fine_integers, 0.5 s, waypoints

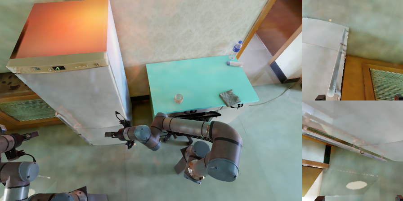R 266 80 296, 39 62 -68, -8 -71 -70, 88. L 370 500 434, 48 -2 -88, 3 100 -1, 87. Camera -138 -43 1331, 47 -17 -86, -35 -94 0
26626,7996,29631,-23443,2899,-4363,8760,36974,49985,43408,319,26445,-232,8723

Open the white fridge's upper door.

39421,20575,32536,-22627,-810,-9287,8760,36975,49984,43409,319,26445,-233,8723
